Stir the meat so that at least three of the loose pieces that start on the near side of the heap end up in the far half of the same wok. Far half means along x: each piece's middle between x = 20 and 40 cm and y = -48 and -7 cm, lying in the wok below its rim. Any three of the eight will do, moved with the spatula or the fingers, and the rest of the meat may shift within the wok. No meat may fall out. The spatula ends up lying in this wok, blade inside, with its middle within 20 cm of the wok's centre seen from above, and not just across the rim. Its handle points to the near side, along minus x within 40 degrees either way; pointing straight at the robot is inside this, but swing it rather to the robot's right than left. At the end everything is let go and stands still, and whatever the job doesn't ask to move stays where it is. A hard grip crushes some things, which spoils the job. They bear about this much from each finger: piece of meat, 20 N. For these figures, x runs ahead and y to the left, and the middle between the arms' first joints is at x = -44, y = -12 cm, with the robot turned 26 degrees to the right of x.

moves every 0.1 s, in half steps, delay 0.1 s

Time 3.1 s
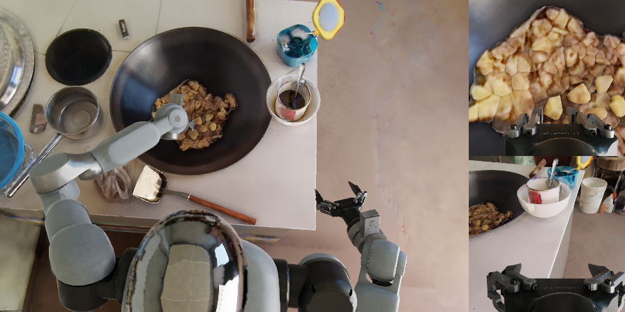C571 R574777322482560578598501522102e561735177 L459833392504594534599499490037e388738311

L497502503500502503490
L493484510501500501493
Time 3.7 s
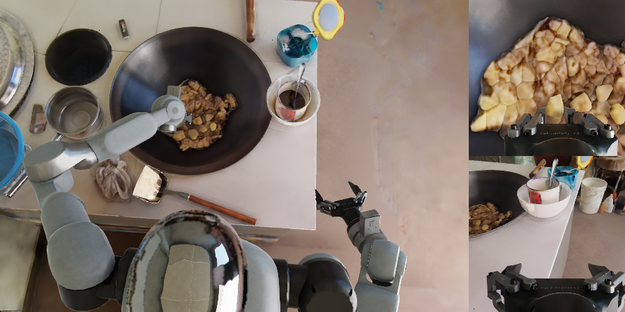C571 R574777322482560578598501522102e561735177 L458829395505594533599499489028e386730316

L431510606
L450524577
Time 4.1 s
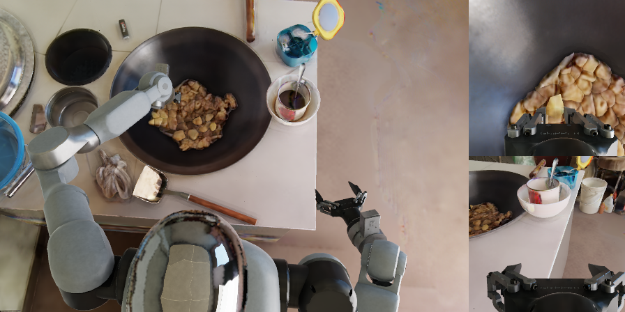C571 R574777322482560578598501522102e561735177 L448827415504594534599499489028e391725323

L490510510501500501517e506466522
L498480496501500501513
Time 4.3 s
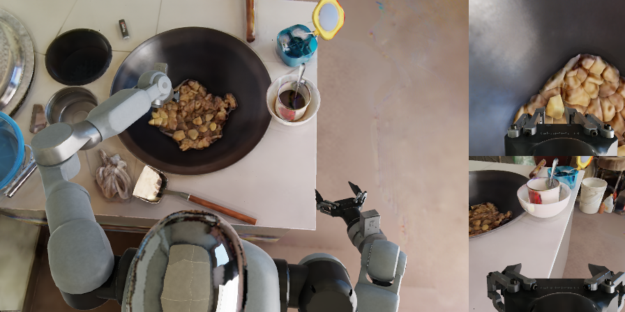C571 R574777322482560578598501522102e561735177 L446830417504594534599499490036e392722325

L499460480
L548448443500496500500
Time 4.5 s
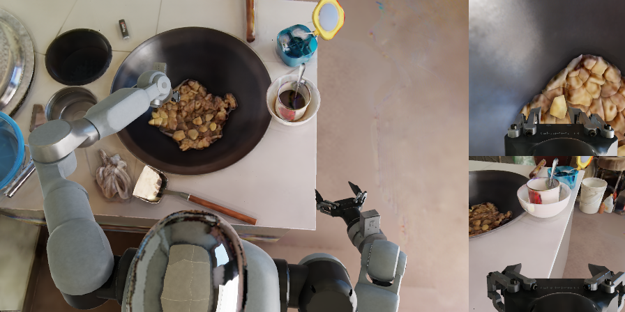C571 R574777322482560578598501522102e561735177 L445829417503594534600500490044e392720326

L590448412500490497500e486492495
L628472390498490496505e510510501
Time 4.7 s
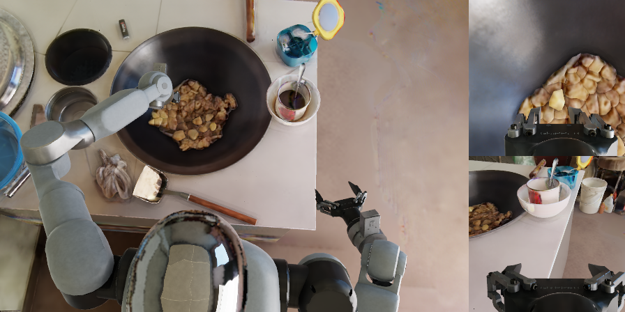C571 R574777322482560578598501522102e561735177 L448823411500594534600501496044e389719324

L624490391500490500505
L596506418
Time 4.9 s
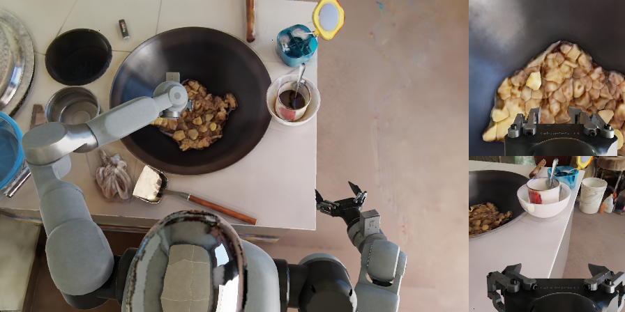C571 R574777322482560578598501522102e561735177 L459820401499594535600501501047e390720325

L561510450500500497500
L516508485
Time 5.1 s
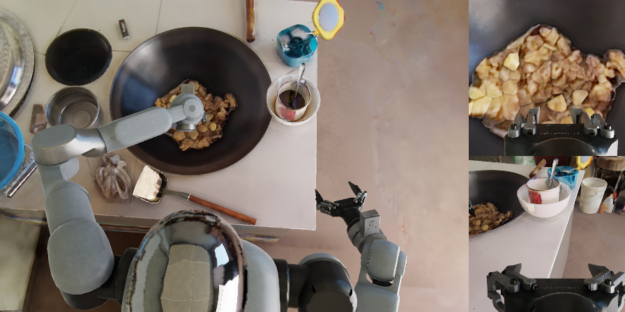C571 R574777322482560578598501522102e561735177 L468821393499594534600500502048e393723325

L510504493
hold
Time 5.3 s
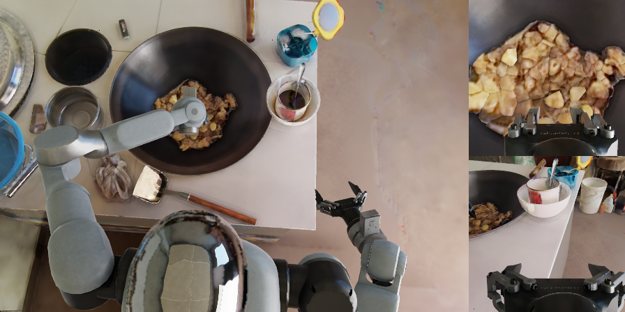C571 R574777322482560578598501522102e561735177 L470822392499594534600500503048e393724325

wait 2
R489502500500496500500 L502528510
R480502501499494499500 L502558521
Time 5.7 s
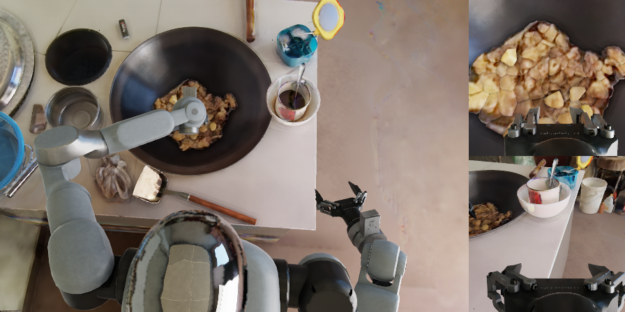C571 R574777322482560578598501522102e561735177 L470823392499594535600500502048e394724325

R458506499497486497491e539474496 L495562517
R438506499496478496491e555468497 L491544513
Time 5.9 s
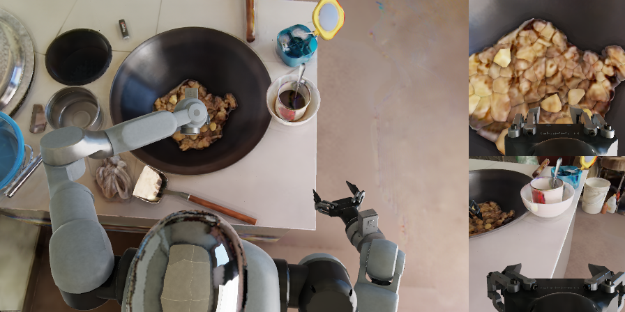C571 R573777322481560577597501524102e562734177 L471827394500594535600499502048e396725325

R428508495494476497486 L496522510499498501494
R431506495496476496491 L499514504499498501494
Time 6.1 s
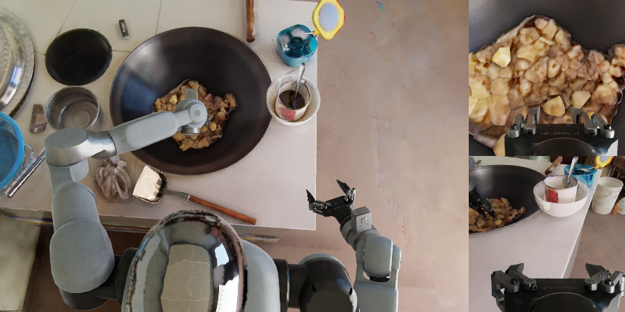C571 R565778322475562574595500532094e569731177 L470832396499594535600500502048e398727325

R429506494497476497488 L499508501500500500488
R429506494497476497491e558478514 L500506500500500500488
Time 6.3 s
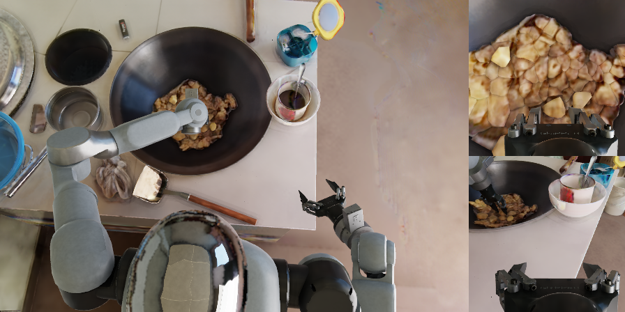C571 R559779321470563571592499540086e573730178 L470833396499594535600500503043e399727325

R430506492496476496487e564476519 L499506499500500500488
R429506488496476496491 L497506500500500500493
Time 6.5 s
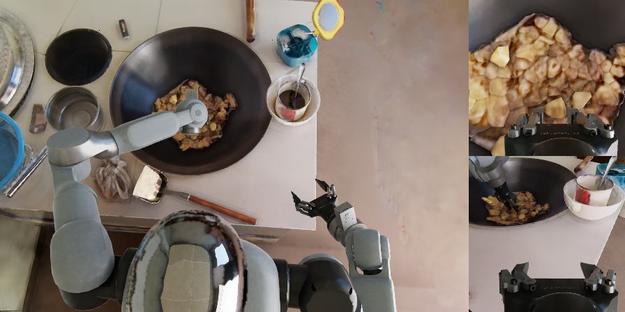C571 R552779321465565568588498547079e578728180 L470833396499594535600500502035e399728325

R430506490496478496488 L495486509500500500495
R430504490497478497492 L492468514500500500495
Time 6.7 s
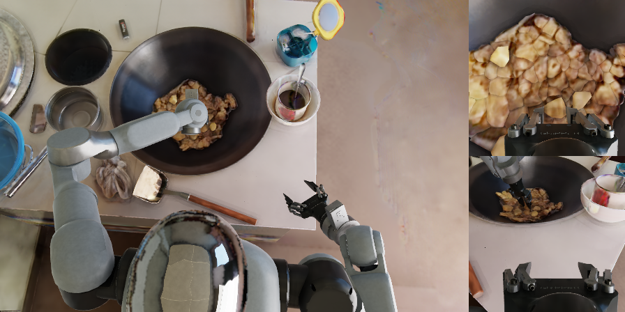C571 R547780320462566565585498553074e582727182 L470833396499594535600500502034e399728325

R430502490497476497488e565488542 L478458553500498500495
R433504487496476496492e571488550 L469460583499500499505
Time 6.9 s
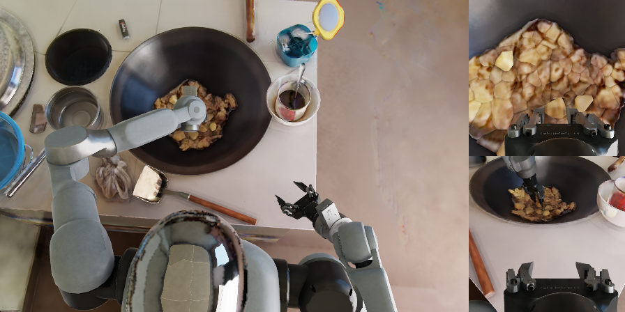C571 R540781319458567561581498559067e587727184 L469831397499594534600500503034e398726326

R432504485496474496488 L453484609
R432504485497476497492 L449506613
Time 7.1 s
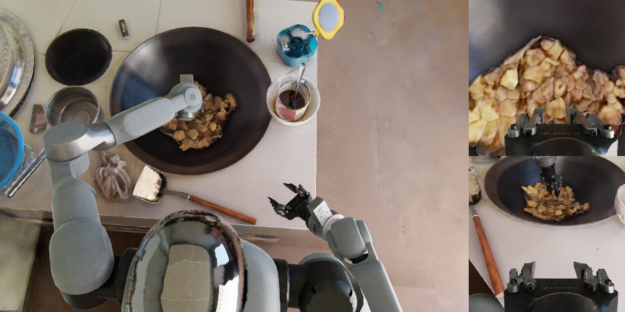C571 R533781317454569556576498565060e594725189 L467827404500594534600500501034e398723328

R434504485497476497489 L455522584
R434504482497478497493e553504569 L462524558
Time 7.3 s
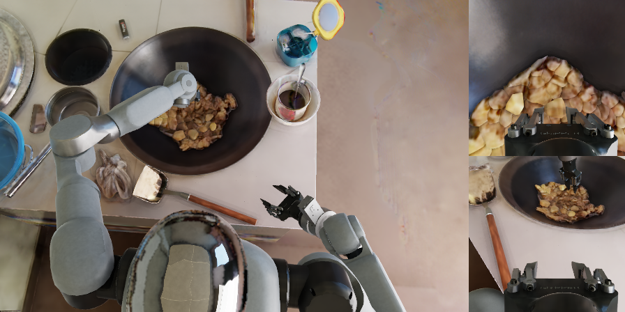C571 R526782316450570551570498572054e599726195 L463827415501594534600499501034e403722330

R434504482498476496495e582478596 L480520528500498503517
R433504478496476496500 L490510510501498501517
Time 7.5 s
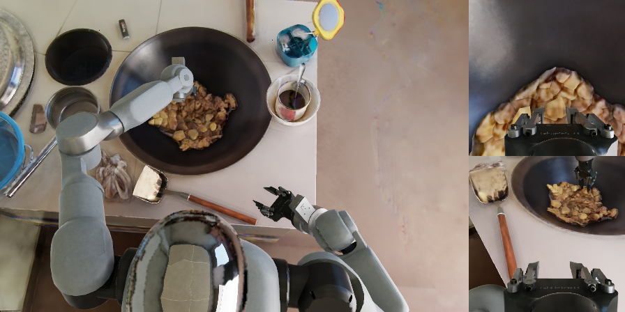C571 R520783314447571546564498576048e604727201 L460829422500594534600499502034e406722331

R437508477496476493500 L500482492500500500512
R438508475497474494500 L504462479e472468504
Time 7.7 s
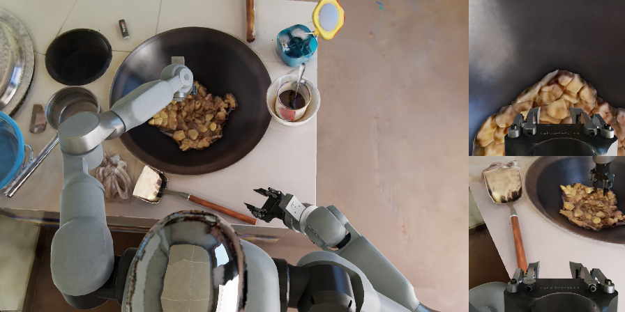C571 R511783312444573540557499582047e616722217 L458830423499594534600500503049e406722332

R440508474497474494500 L542448443501520499495e453460500
R443510479497476494500e529474648 L572448411501542501494
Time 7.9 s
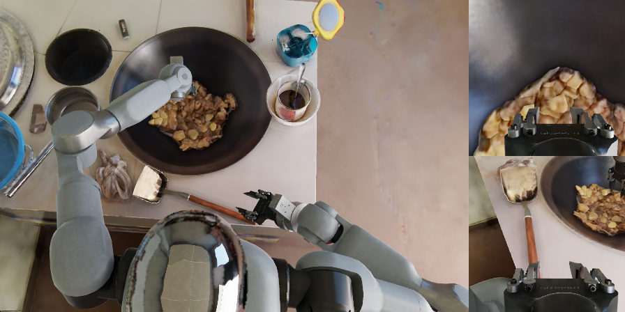C571 R505784309441574534549500587047e622718232 L459825420499594534600500501049e403719332

R450514478497478494500e517474642 L601474383499550499492
R454514482498478493500e504478633 L608488385500550497495
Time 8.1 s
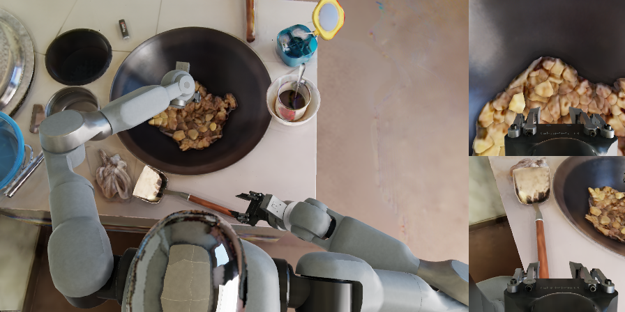C571 R499784307440575528543500590047e624716245 L466821410504594534599501486045e398716331

R467510488500484494500e497486593 L575506414499536499500
R483508495500490497500 L542514446497522500500
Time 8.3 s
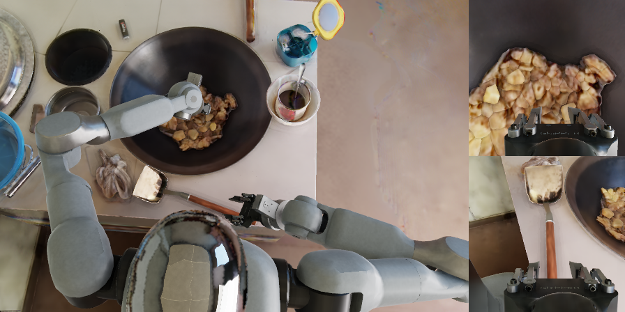C571 R495786305440576524537500593047e624715256 L476820400510594533596500470042e396715330

R494506497 L515510481500508500500e507484510
L508504491e506482508
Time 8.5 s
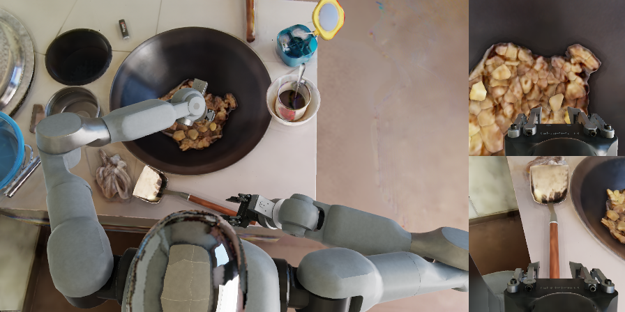C571 R493786305439576522535500594047e624714260 L479822396512594532594500465042e397715331

hold
hold
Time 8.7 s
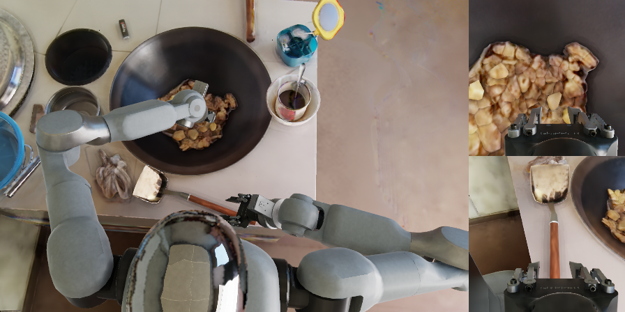C571 R493786304439576522535500594047e624714260 L479822396512594532594500465042e397714331

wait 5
R485522508 L505530510500510500500
R469544515500502500500 L508558521500520500500
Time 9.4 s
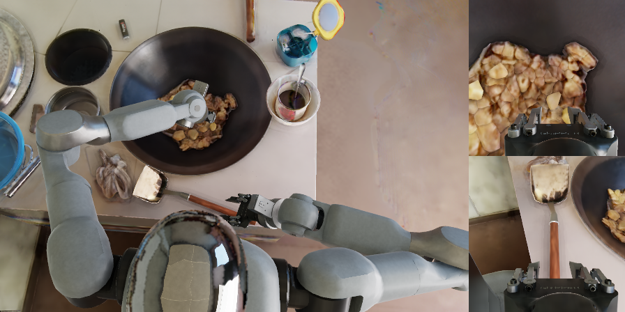C571 R493787305439576522534500594047e623716261 L480822396514594532593499463042e398714332

R462554517 L494560519499512504500
R461556515 L488544519e530492515
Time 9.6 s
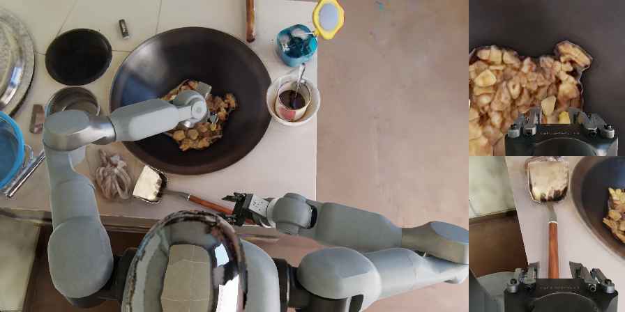C571 R489792307440576523535500594047e621720265 L482828397516594531590499456042e401715332

R471544511e476526546 L496524513500498500494e525480518
R479532508e482510543 L492512512501498501494
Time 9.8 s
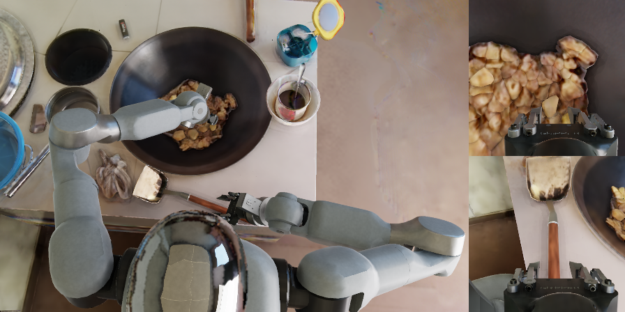C571 R486797308440576522535500594047e618725269 L482832398516594530590499456041e403715334

R489518506500500500460 L490506507500500503488
R492510503500500500460 L497504503500500500488
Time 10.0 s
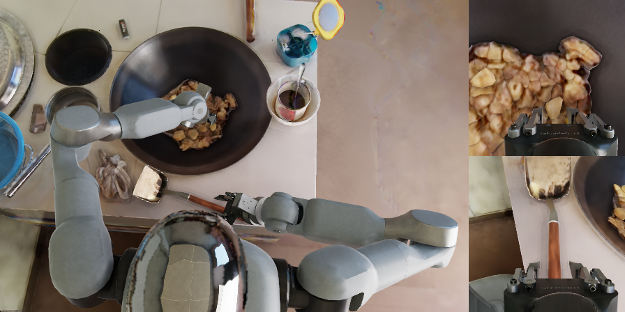C571 R484799309440577522535500594041e616725273 L481833399515594531590500456036e404713335

R496504502500502500465e497488524 L496502504500500500488e512478511
R497502500500500500482e498482528 L493504504501500501489e513474512
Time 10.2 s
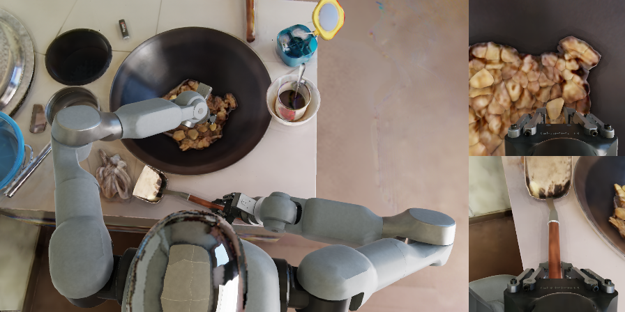C571 R483800309440576523535500594020e616725274 L482833399516594530590499456027e405713335

R500504500500500500482 L491484513502500504492
R500504500500500500481 L491468516499500501494
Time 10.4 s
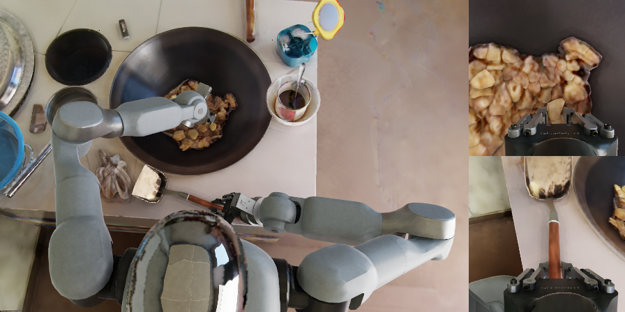C571 R483800309440576523535500594020e616724276 L482833400516594531590500456025e406710336

R501502499e499484521 L482458557500500500494
R501498499e499478527 L472462591501498499494
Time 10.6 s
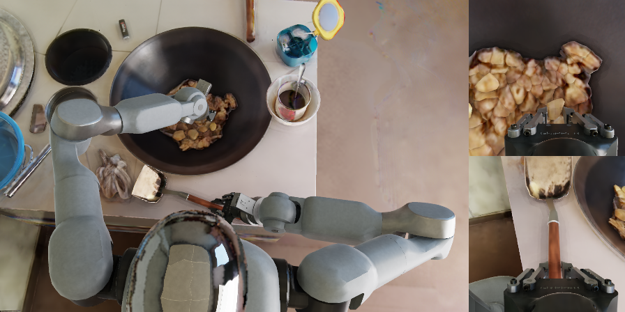C571 R483800309439576523535500594020e616723278 L481830402515594530589499455025e406708337

R504492501 L460482622504496501504e549484518
R503484503 L458504627e576502519
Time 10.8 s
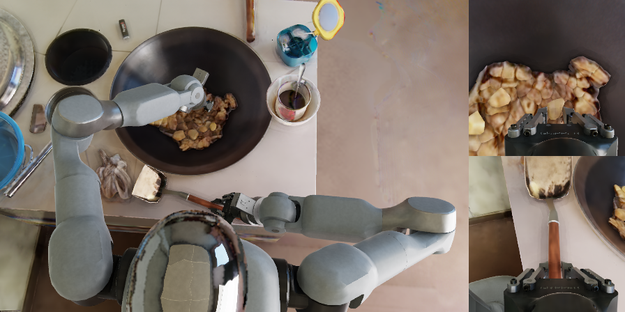C571 R483800309440576523535500594020e616721280 L479827411517594530589498455025e409706338

R502474507 L457518599
R500466511e502466524 L457522572502494504500
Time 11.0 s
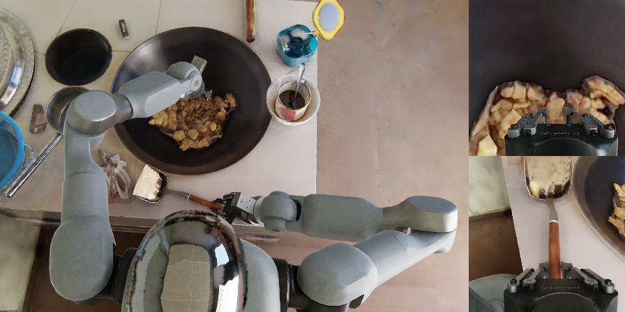C571 R484800309440577522535500594020e616720280 L478827419517594530589498454025e415706340

R503462520501502501490e505458527 L473520535500496503517
R506462525501504501490 L485510516501498501517
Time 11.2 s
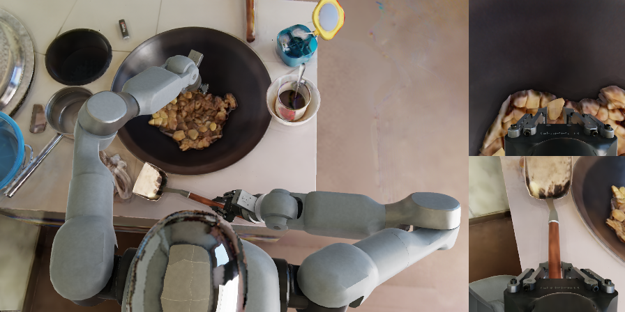C571 R484796311440577522536501593020e617717282 L475829427516594530590499456026e421708340

R511462529501508501490 L483480501501500501513
R514462538501510501490 L483458486e463448507
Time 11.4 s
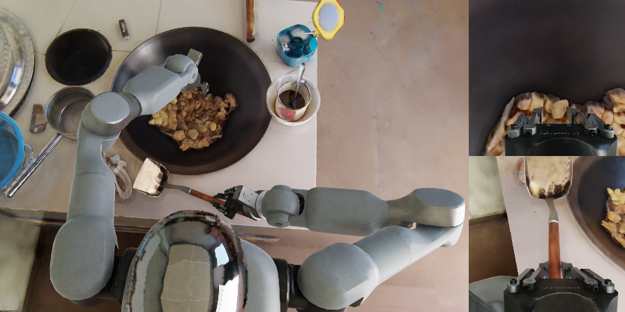C571 R485793313441577523537501593020e617714283 L473830428515594531590500456039e421708340

R517464546501514501490e506462511 L454420470500494500518e415414500
R519466550501516501490e505460515 L426400453499492501518
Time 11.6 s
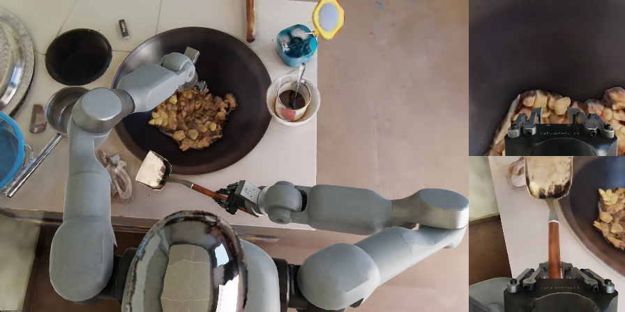C571 R487790316442577525541501591020e618712283 L470823427515594531591500458043e416702340

R522472556503518500490 L408398444499492499530
R522474559503522500490 L416400438499492499521
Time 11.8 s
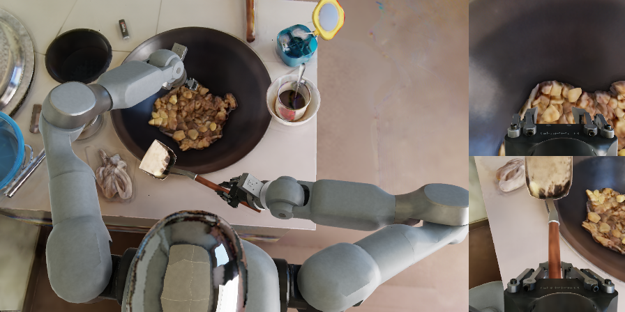C571 R489788321443577529547501589020e619708284 L460813423513594532592501462059e403693338

R522478567501524499490 L413404438499492499530
R521480571500526497490e492478529 L412404442499492499520e405422438
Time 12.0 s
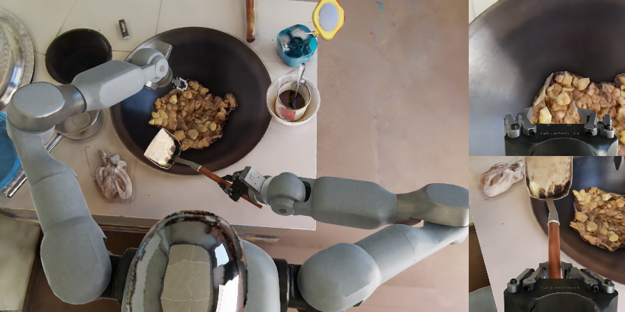C571 R492786327447578533554501584020e619707285 L450803417512594532594500465076e391685333

R520486579497528494490e480474550 L403406445500490500522e410426429
R518490580494526489490 L402404447500492500512
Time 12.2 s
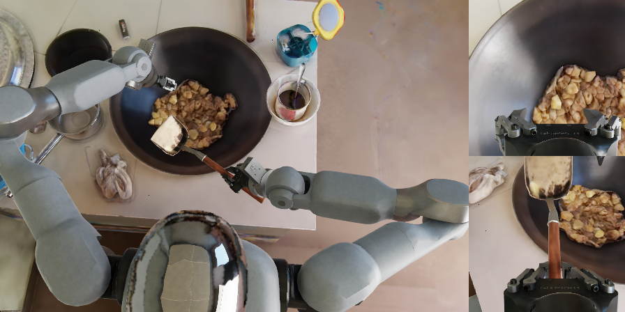C571 R494785332450579536560501580020e618706286 L443795413511594532595500468090e383679328

R514500582491526486490 L401408445499492499507
R508500585491524489490 L401406448500490500500
